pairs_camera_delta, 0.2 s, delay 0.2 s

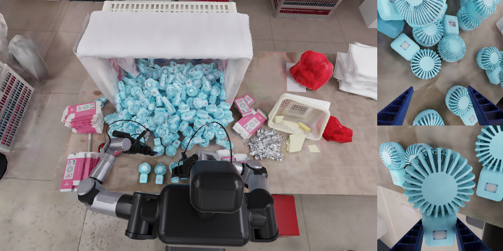R -83 315 1207, -52 39 76, 85 22 48, 43. L -230 156 1262, 51 17 84, 77 35 -54, 84. Camera 1348, 1 -41 -91

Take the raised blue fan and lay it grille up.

R: position x=-7 y=+27 z=+41 rotation rx=+3.1 ry=+10.5 rz=-2.2 grip=-43 | L: position x=+3 y=+6 z=+40 rotation rx=+4.3 ry=-14.5 rz=+1.7 grip=+1
